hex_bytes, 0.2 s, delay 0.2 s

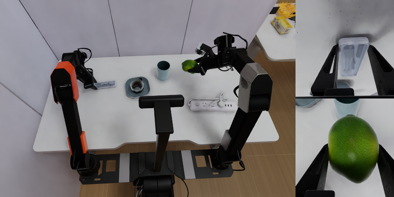R 209 663 583, -67 64 37, 48 0 88, 60. L -312 818 580, 24 96 13, -18 -9 98, 41. Camera 833, -1 86 51, 100 1 0

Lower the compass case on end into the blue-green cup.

8AE74590B8368057D3777800800800800800800B8D
